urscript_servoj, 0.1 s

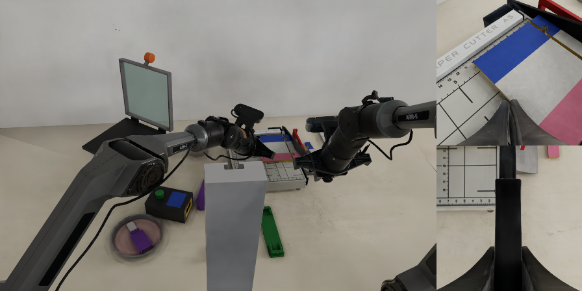R joints 7 86 -45 -2 29 8, 324 -269 65, 38 1 -93, 0 -100 -1, 18. L joints -44 148 -122 -2 20 2, 498 -146 16, 55 -50 -67, -67 -74 0, 0. Camera -227 20 603, 78 -7 -62, -9 -100 0
servoj([0.1194, 1.5029, -0.7890, -0.0432, 0.5132, 0.1440]) # right
rq_move(209) # right
servoj([-0.7671, 2.5874, -2.1354, -0.0316, 0.3515, 0.0416]) # left
rq_move(255) # left

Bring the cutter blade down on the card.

servoj([0.1263, 1.5291, -0.7856, -0.0522, 0.5065, 0.1478]) # right
rq_move(255) # right
